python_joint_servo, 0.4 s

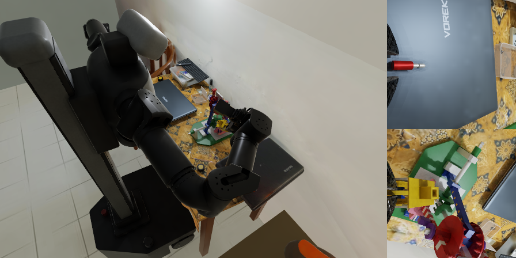R joints -53 -76 62 -121 -11 -3 53, 402 -152 204, 16 62 -77, 78 40 48, 6. L joints 48 89 -44 -137 46 -31 60, 174 283 46, 71 -2 -71, -2 -100 0, 24. Camera -62 -707 959, 30 60 -74, 89 -45 0
right.servo_j([-0.931, -1.329, 1.075, -2.106, -0.191, -0.044, 0.926])
right.gripper.move(0.006)
left.servo_j([0.843, 1.547, -0.774, -2.399, 0.808, -0.542, 1.049])
left.gripper.move(0.024)

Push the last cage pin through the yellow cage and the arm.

right.gripper.move(0.000)
left.servo_j([0.828, 1.529, -0.761, -2.388, 0.825, -0.522, 1.032])
